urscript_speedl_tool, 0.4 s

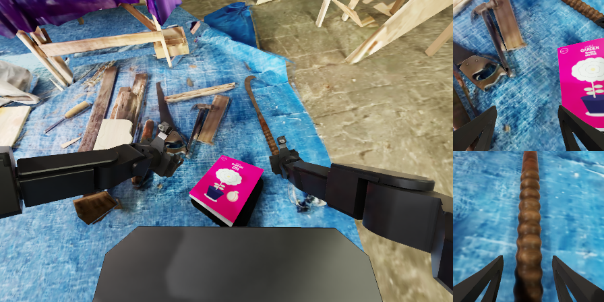R 213 730 393, -8 71 70, 96 -13 25, 56. L -172 560 304, 35 79 50, 82 0 -57, 69. Base. Camera 769, 0 87 50, 100 0 0

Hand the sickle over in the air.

speedl(in_tool([-0.015, -0.010, 0.021, 0.03, -0.01, -0.01]), a=5) # right
rq_move(128) # right
speedl(in_tool([0.000, 0.000, 0.000, 0.00, 0.00, 0.00]), a=5) # left
rq_move(76) # left
set_base([0.000, 0.000, 0.000])
